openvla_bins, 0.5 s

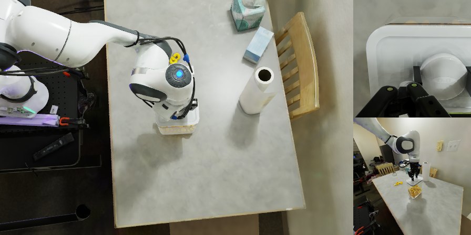R 2 -26 1226, 0 25 97, 100 -5 1, 50. Camera 1379, 0 -25 -97

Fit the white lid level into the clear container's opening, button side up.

128 130 136 128 128 128 88
